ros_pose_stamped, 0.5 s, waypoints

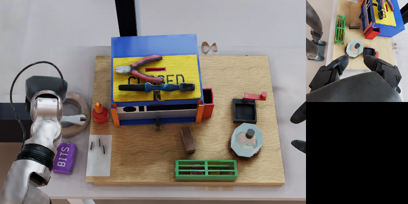R 303 -246 188, 22 64 -74, 95 3 31, 30, tips -12 57 127, -13 96 125, -47 34 57. L 381 252 60, -17 -4 -99, 99 -1 -17, 26, tips 25 60 120, 28 93 125, 51 33 44. Camera 3 2 892, 45 3 -89, 4 -100 -1
right_pose: {position: {x: 0.3032, y: -0.2457, z: 0.1879}, orientation: {x: -0.612, y: -0.703, z: -0.335, w: 0.136}}
right_gripper: {position: 0.0304}
right_thumb: {thumb_x: -0.0118, thumb_y: 0.0570, thumb_z: 0.1271}
right_index: {index_x: -0.0126, index_y: 0.0956, index_z: 0.1246}
right_middle: {middle_x: -0.0473, middle_y: 0.0342, middle_z: 0.0568}
left_pose: {position: {x: 0.3810, y: 0.2515, z: 0.0601}, orientation: {x: -0.707, y: -0.702, z: 0.074, w: 0.044}}
left_gripper: {position: 0.0258}
left_thumb: {thumb_x: 0.0249, thumb_y: 0.0603, thumb_z: 0.1197}
left_index: {index_x: 0.0281, index_y: 0.0926, index_z: 0.1248}
left_middle: {middle_x: 0.0510, middle_y: 0.0332, middle_z: 0.0443}

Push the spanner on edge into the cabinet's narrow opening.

right_pose: {position: {x: 0.3032, y: -0.2456, z: 0.1878}, orientation: {x: -0.613, y: -0.703, z: -0.335, w: 0.135}}
right_gripper: {position: 0.0362}
right_thumb: {thumb_x: -0.0118, thumb_y: 0.0571, thumb_z: 0.1271}
right_index: {index_x: -0.0125, index_y: 0.0953, index_z: 0.1246}
left_pose: {position: {x: 0.3805, y: 0.2503, z: 0.0315}, orientation: {x: -0.710, y: -0.699, z: 0.074, w: 0.045}}
left_gripper: {position: 0.0324}
left_thumb: {thumb_x: 0.0248, thumb_y: 0.0605, thumb_z: 0.1197}
left_index: {index_x: 0.0279, index_y: 0.0919, index_z: 0.1246}
